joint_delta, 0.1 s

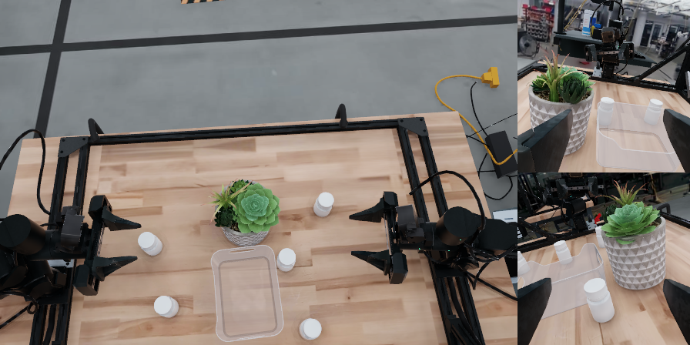R joints -7 10 1 -2 0 15, 30 -219 160, 13 98 -14, 96 -16 -24, 80. L joints 31 12 4 3 31 -9, 33 225 206, -2 -100 -3, -98 1 17, 63. Camera -170 -5 962, 40 -3 -91, -7 -100 0

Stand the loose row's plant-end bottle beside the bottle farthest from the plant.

L641610566390685646499
